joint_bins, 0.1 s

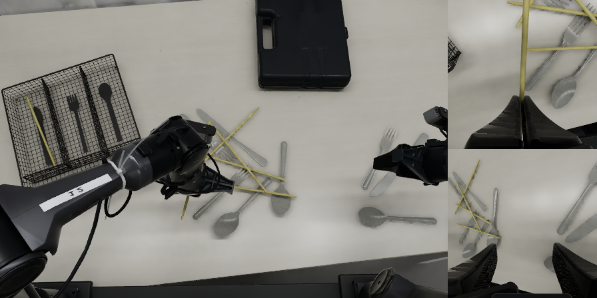R joints -38 85 -44 36 67 -49, 234 -331 145, 24 49 -84, -5 -85 -52, 59. L joints -50 103 -68 0 60 -35, 212 45 108, 0 0 -100, -26 -97 0, 4. Camera -2 0 849, 37 -3 -93, -3 -100 2

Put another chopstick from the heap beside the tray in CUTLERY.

128 128 128 128 128 128 152 135 122 136 128 126 146 0
